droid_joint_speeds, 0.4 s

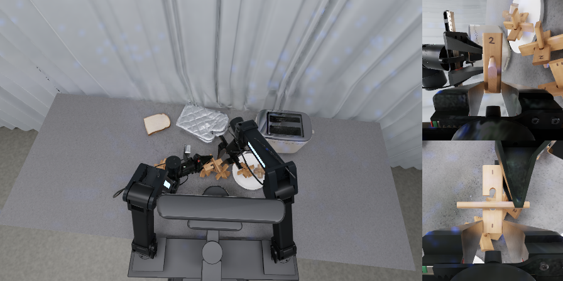R joints 19 131 106 -70 -33 78, 361 -21 148, -29 49 -82, 87 49 -1, 27. L joints -15 120 35 68 44 -77, 370 27 146, 48 -85 -22, -11 20 -97, 27. Camera 73 25 1054, 39 0 -92, 3 -100 1

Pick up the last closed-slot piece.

[0.00, 0.00, 0.01, 0.00, 0.01, 0.00, 0.51, 0.00, 0.00, 0.00, 0.00, 0.00, 0.00, 0.82]
